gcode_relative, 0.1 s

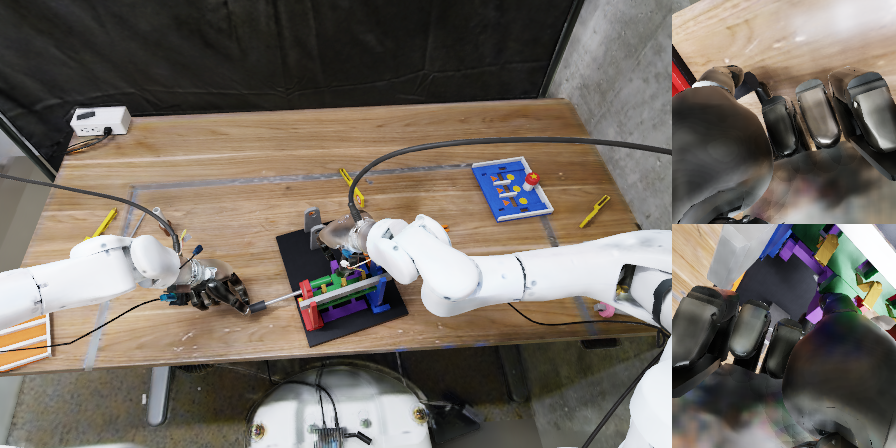R 437 -2 116, -9 5 -99, -97 -25 8, 17, tips -15 -152 237, -16 -178 238, 3 -143 142, 23 -147 143, 40 -148 124. L 394 186 35, -55 -47 -69, 67 24 -70, 16, tips -40 154 229, -41 179 230, -19 151 138, 1 153 133, 18 163 120. Camera 34 36 875, 55 -5 -83, -10 -100 0

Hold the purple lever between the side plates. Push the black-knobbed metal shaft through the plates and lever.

T1 G91 G1 X0.0 Y0.0 Z0.0 A0.0 B0.0 C0.0 S0.0
T2 G91 G1 X0.9 Y-3.1 Z-0.6 A0.0 B0.0 C0.0 S0.0
